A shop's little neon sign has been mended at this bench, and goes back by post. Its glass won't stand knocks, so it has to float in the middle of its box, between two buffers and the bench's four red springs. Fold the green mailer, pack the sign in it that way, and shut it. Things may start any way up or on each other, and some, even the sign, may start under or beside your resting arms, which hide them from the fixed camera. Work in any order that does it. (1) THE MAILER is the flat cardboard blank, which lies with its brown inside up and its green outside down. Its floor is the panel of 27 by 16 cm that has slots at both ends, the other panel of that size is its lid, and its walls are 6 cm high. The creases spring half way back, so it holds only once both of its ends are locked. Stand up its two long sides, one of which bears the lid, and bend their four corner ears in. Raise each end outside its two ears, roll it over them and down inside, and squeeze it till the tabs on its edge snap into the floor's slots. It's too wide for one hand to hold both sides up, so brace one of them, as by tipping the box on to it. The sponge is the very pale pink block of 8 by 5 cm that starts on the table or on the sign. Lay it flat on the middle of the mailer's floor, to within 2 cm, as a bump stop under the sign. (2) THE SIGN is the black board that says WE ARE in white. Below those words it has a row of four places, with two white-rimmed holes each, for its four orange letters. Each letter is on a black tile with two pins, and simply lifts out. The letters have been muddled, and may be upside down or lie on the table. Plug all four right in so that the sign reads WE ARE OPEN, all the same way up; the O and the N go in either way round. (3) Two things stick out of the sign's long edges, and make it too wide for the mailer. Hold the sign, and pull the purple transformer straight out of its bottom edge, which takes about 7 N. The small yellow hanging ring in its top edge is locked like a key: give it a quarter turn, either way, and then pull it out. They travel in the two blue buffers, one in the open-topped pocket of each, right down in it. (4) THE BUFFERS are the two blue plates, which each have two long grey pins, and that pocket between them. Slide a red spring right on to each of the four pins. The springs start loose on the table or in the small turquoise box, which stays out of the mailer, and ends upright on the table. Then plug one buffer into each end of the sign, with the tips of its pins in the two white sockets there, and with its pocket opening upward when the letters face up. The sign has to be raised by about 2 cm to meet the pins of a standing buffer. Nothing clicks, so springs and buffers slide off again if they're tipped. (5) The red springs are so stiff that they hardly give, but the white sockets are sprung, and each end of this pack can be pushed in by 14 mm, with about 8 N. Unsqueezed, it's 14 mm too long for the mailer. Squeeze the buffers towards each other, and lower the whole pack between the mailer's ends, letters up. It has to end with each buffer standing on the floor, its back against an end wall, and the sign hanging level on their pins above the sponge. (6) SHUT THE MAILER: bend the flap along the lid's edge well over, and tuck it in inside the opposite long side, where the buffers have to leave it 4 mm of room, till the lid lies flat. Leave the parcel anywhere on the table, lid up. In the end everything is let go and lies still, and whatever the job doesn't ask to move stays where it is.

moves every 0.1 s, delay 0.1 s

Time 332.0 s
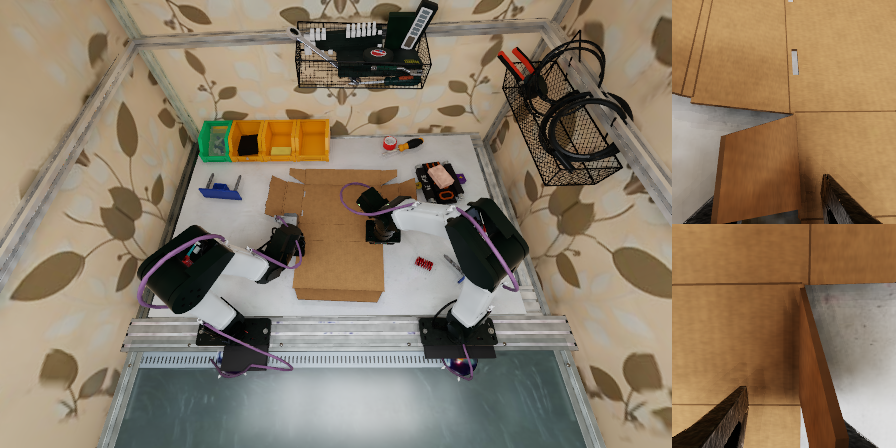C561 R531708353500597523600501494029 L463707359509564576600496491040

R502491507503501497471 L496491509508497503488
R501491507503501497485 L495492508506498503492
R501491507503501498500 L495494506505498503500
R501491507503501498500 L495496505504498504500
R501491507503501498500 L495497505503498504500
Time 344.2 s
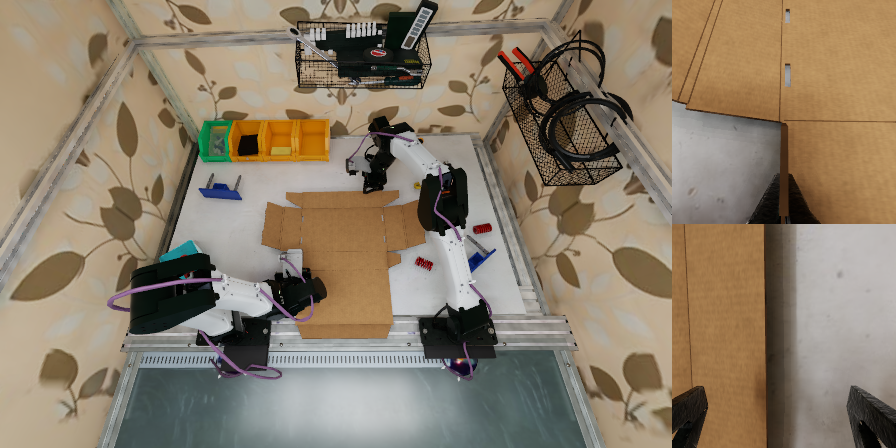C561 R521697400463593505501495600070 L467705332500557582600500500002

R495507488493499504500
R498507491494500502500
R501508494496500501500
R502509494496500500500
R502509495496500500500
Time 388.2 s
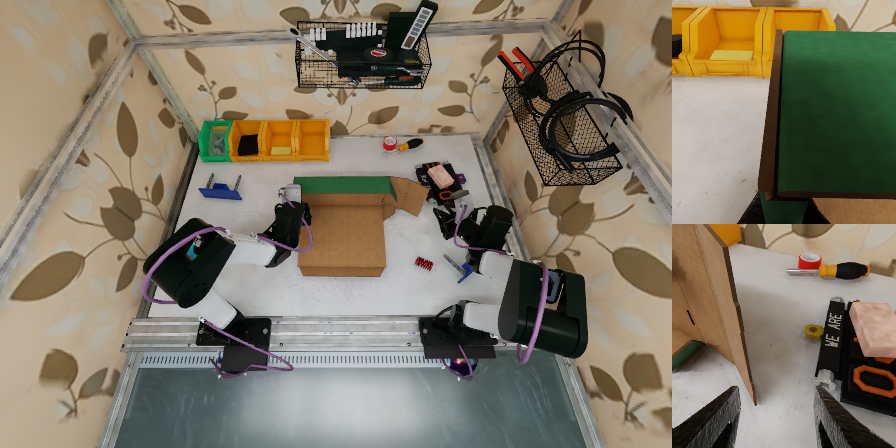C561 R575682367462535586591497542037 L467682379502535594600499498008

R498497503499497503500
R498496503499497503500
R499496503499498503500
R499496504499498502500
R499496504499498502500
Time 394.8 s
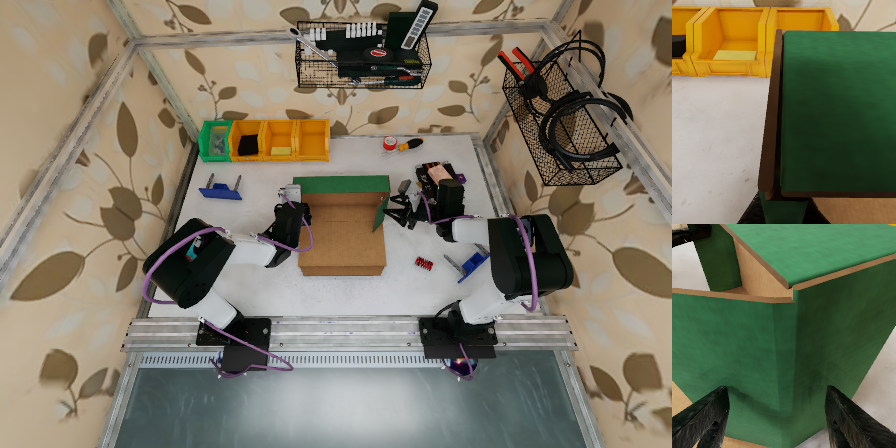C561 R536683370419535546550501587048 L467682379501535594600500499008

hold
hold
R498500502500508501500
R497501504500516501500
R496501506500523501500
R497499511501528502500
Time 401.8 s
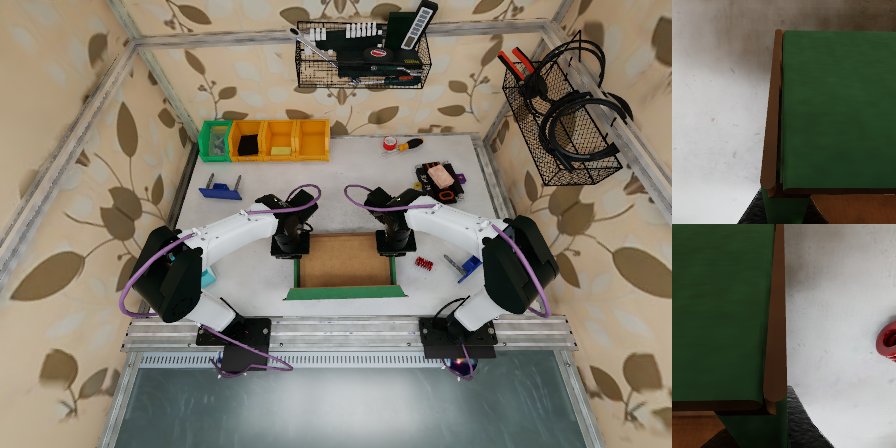C561 R538694331503600495600497501008 L468693331503600497600497502008

R497514484483502502493 L498512484482500499492
R497510487484502502493 L499511487484500499492
R497510490486501501493 L499510489485500499492
R497510492485501501493 L499511491484500499492
R497511494486501501493 L498511492484500499492
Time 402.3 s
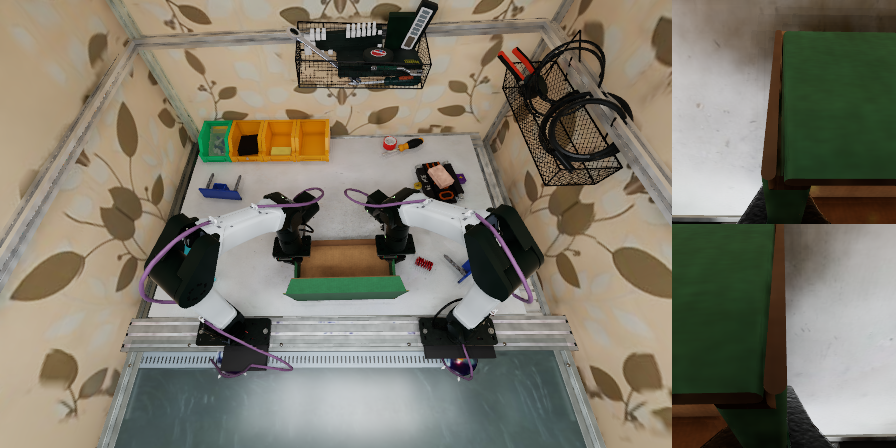C561 R538698328502598480600498501008 L468697328502598482600498502008

R497511494486501501493 L498512492484500499492
R497510494487501501493 L498511492486500499492
R497508494490501501493 L498508492488499499492
R497505495493501501493 L498506493491499499492
R497503496495502501493 L498503494493499499492
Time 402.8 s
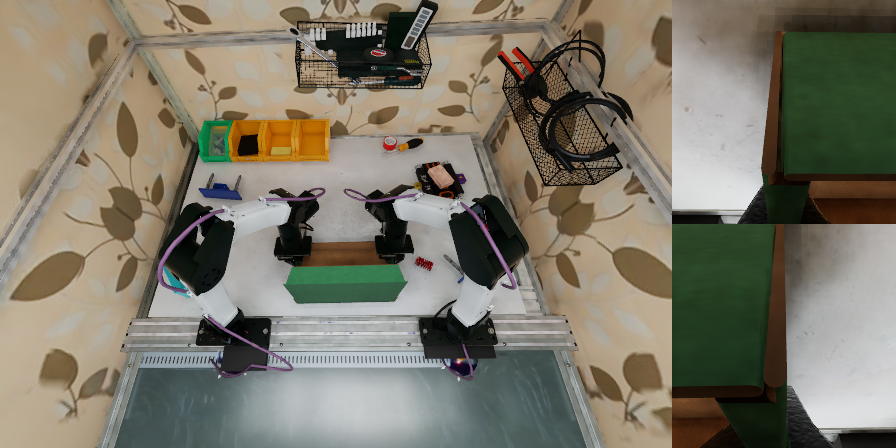C561 R538701327502595469600498501008 L468700327502596472600498502008

R497502497495502501493 L498503495494499499492
R497502497495502501533 L498503495494499499532
R497502497495502501533 L498503495494499499532
R498502497495501501528 L498503494494499500527
R501500494495501499500 L491503493494500503500
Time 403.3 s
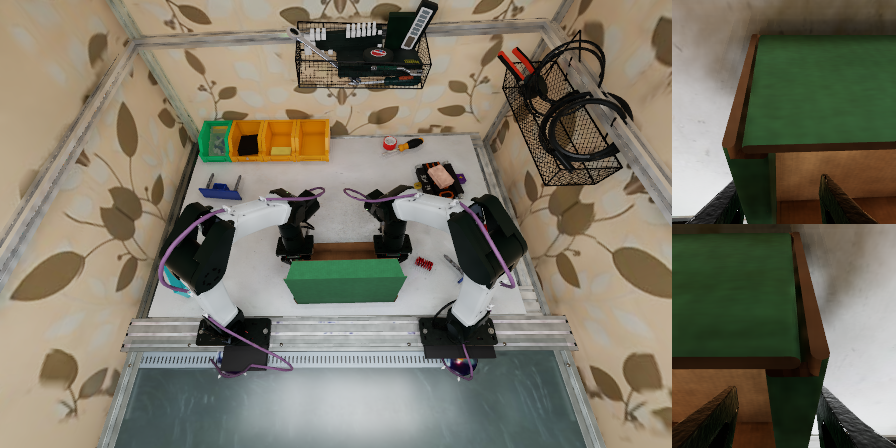C561 R536702328500595470600500500039 L471700328507596472600493502038

R503500494495501498500 L489502493494500505500
R504499494496501498500 L488501494495500505500
R504499495496501498500 L488501495495500505500
R504499495496500498500 L488501495496500505500
R505499494496500498500 L488500495496500505500
R505499494496500498500 L487500495496500505500
R505499494496500498500 L487500495496500505500
R505499494496500498500 L487500495496500505500
R505498494495500498500 L487500495496500505500
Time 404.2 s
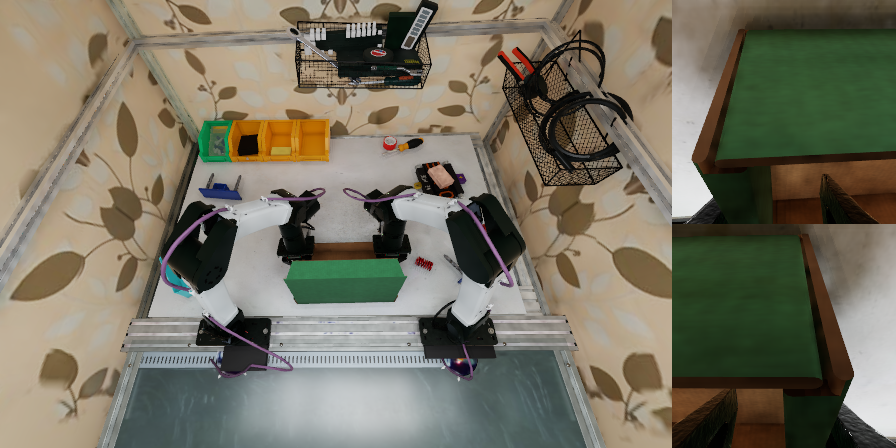C561 R535702328499595470600501500040 L472701327508595470600492502039

R505498494496500498500 L487500495496499506500
R505498494496500498500 L488500495496499506500
R504498494496500498500 L488500495496499506500
R504498494496500498500 L488500495496499506500
R504498494496500498500 L488500495496499505500
R504498494496500498500 L489500496497499505500
R505498494496500498500 L489500496497499505500
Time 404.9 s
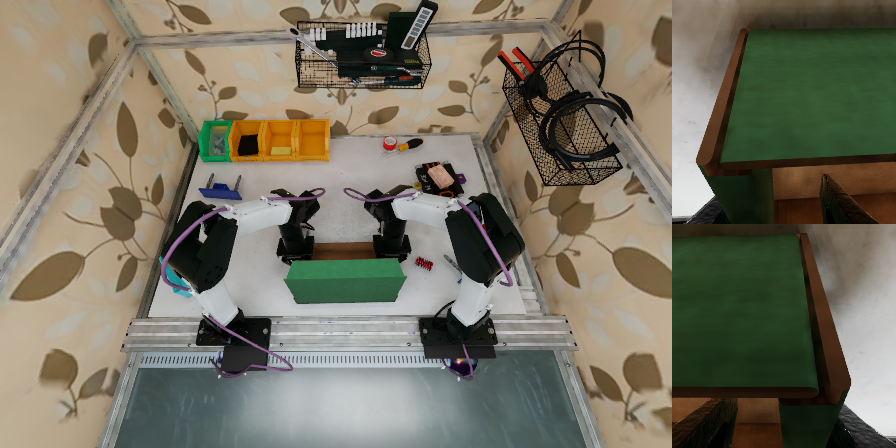C561 R535703328499595469600501499040 L471701327508595470600492502039

R504498495497499498500 L489500496497499505500
R504498496 L489500496497499505500
R503498496 L489500495497499505500
R503498496 L489500496497500505500
R503499496 L491500497497500505500
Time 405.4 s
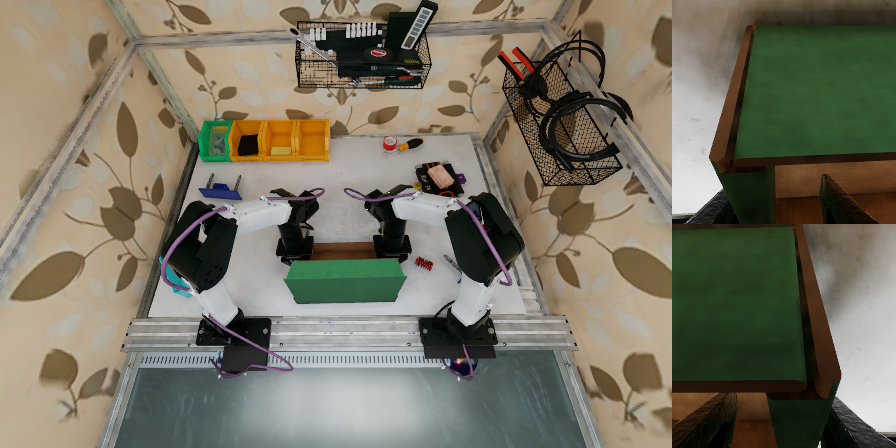C561 R536702328499595468600501499040 L471701327507595469600493502039

R503499497 L492500497498500504500
R503499497 L493500499499500504500
R503499496 L494500500
R503498496 L494500500
R503498497 L495499500
R503498497 L495499500
R503498497 L495499500
R503499496 L495499500
R503499496 L495499500
R503499496 L495499500
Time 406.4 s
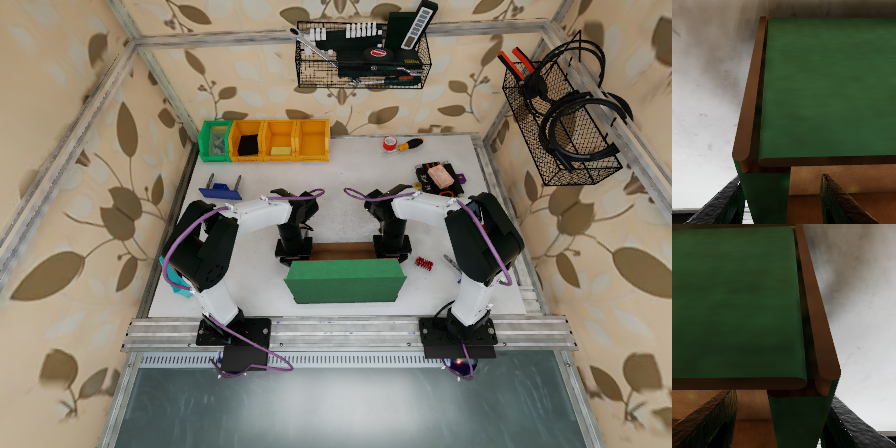C561 R536702327499595467600500499040 L469701326505594468600495502039

R503499497 L497500500
R502499497 L498500500
R502499497
R502499498
R502499498
R502499498
R502500497
R502500497
R502500498
R502500498
R502500498
R502500498
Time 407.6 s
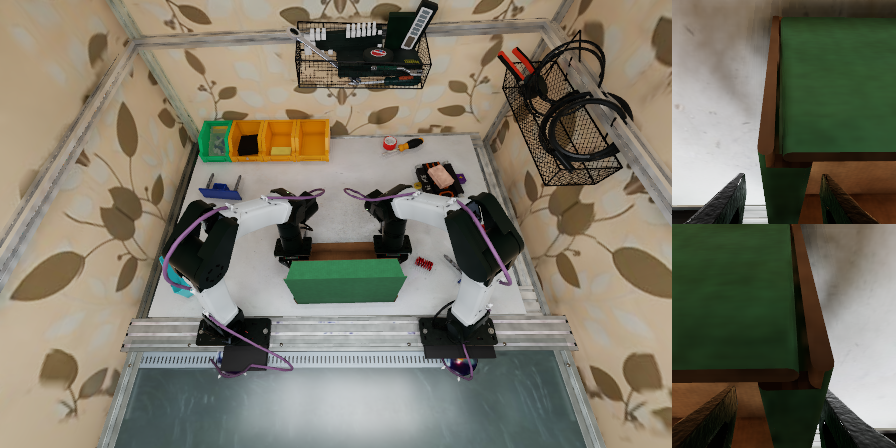C561 R536702327500594467600500499040 L469701326503595467600497502039

R502500498
R502500498
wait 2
R501482506 L499482506
R501465513 L498465512
R500449519 L497449518
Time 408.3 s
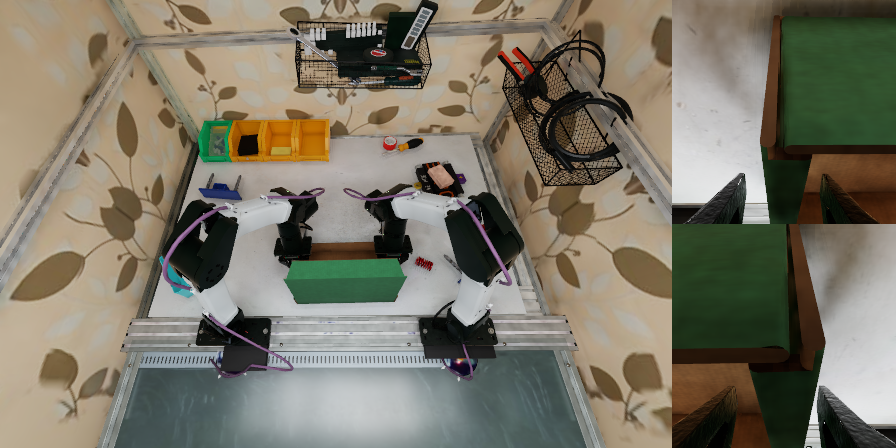C561 R536700327500594466600500499040 L469699327504595468600497503039

R502442520 L495443516
R514460520501498500500 L482459514499503500500
R525479522502496501500 L471478514500504499500
R533496527503495503500 L462494517501505499500
R527501523503495503500 L470499514502505499500
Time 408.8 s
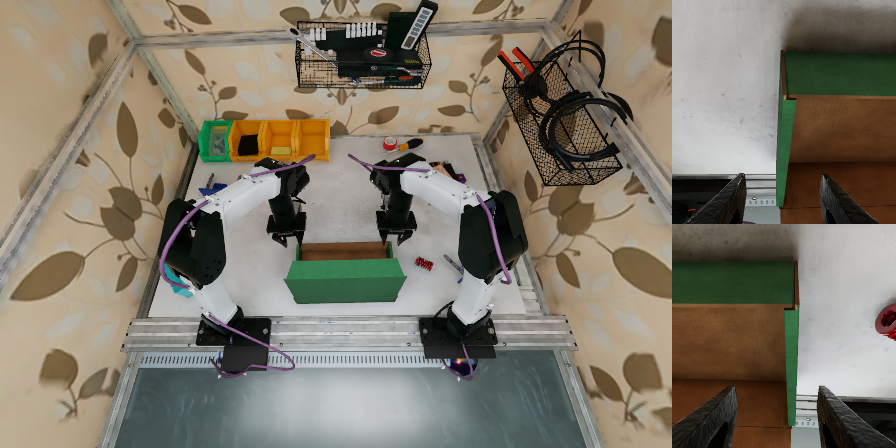C561 R538685338495595469600505499040 L465684338507595471600495506039

R523501529507493504500 L474500518504507498500
R521501534509491505500 L475500522505508497500
R523501541511491506500 L471501529507507497500
R519502537511492505500 L475501525506506497500
R520503539512492505500 L476502526507507498500
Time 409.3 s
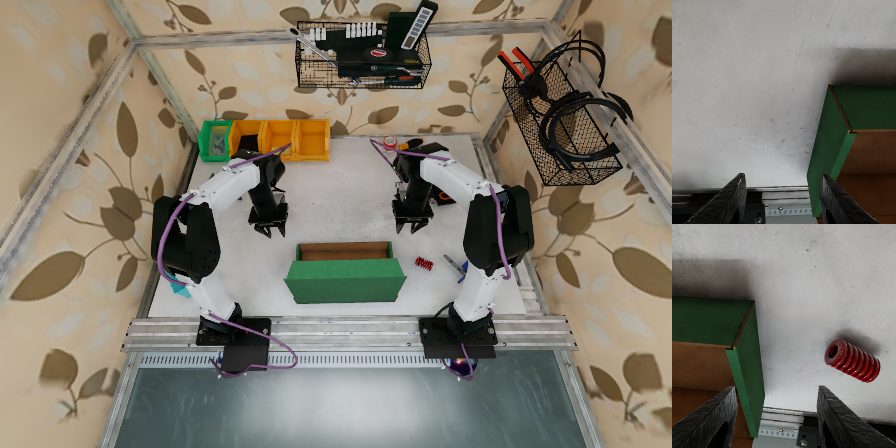C561 R548685348491596473599510503040 L453683346508596474600493505039

R519503541513491504500 L477502529508508497500
R522502548514491505500 L473502535509507497500
R518502542513493504500 L477503530508506498500
R520502542514493503540 L476503531509506499533
R520501542514492502540 L477502532509507499533
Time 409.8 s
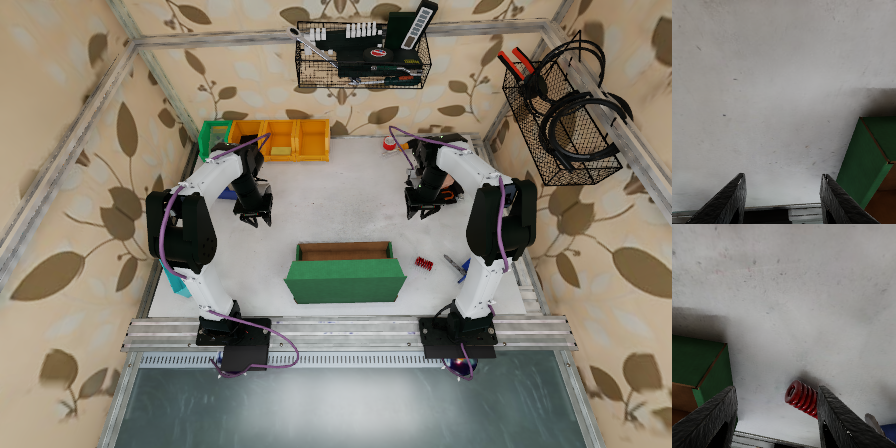C561 R557686360487597481598515510046 L442684355509597478600491503044

R523501549516492502527 L472502537510507499521
R520501543514493502500 L476502532510506499500
R522502543514493501500 L475503531509506499500
R522501543514492500500 L476502532509507500500
R524500550516492500500 L472501539510507500500
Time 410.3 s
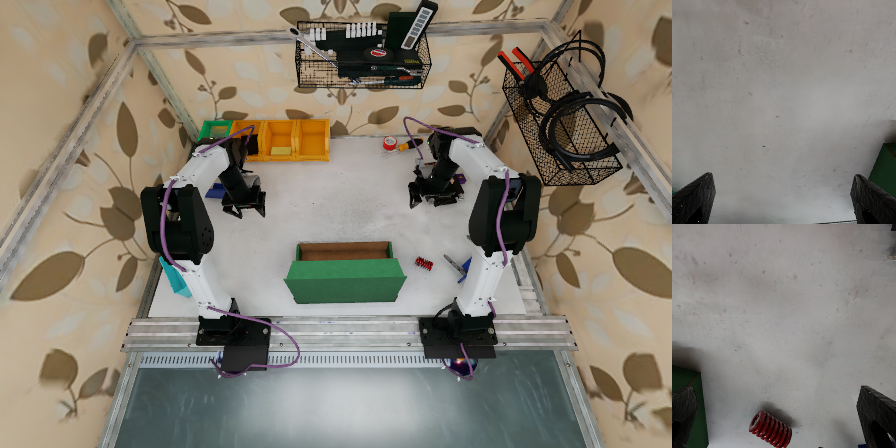C561 R565687371485598490597517518080 L433684364510598485599490500071

R521500543515494500500 L476502532509506500500
R522500543515494499500 L475502531509506501500
R522499544515493498500 L475501531509506501500
R525498551517492498500 L471500538510506502500
R522499543515494498500 L476501531509505502500
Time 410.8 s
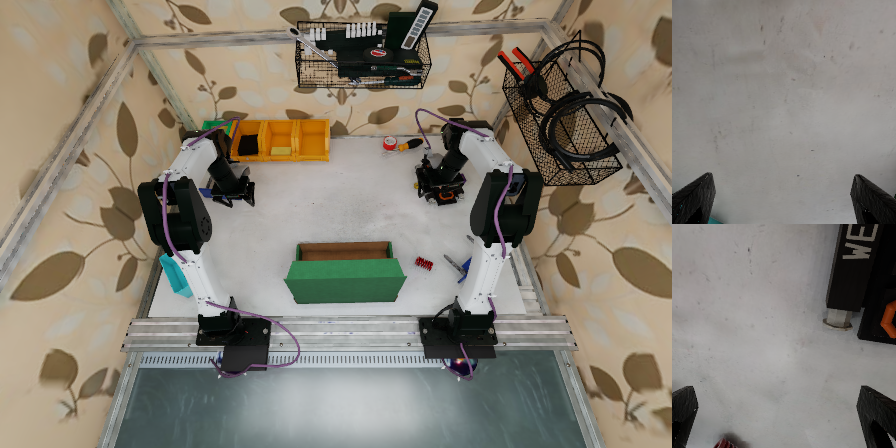C561 R573687383484599500595516526080 L422685375510599491599490497071

R523499543514494497500 L474502530508505502500
R524498544514494496500 L474501531508506502500
R526497551516493495500 L470499538509506503500
R523498541514494496500 L475500529507505503500
R523502538513495495500 L474501526506505503500
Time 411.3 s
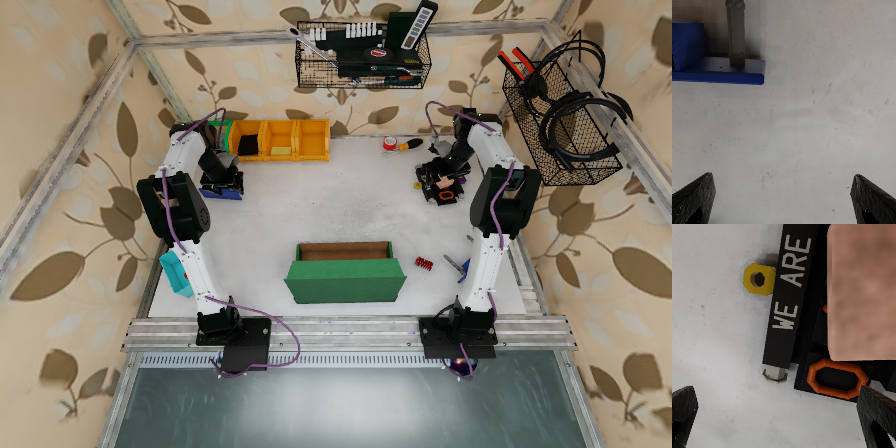C561 R582688396485598510594511533080 L411686387507600500600493494071

R521504538513495495500 L475501525505505503500
R520505542514495495500 L473499530506505504500
R518505539513496495500 L475501526505504503500
R514502530511497496500 L480504520504504503500
R509497522509498497500 L485504515503504502500
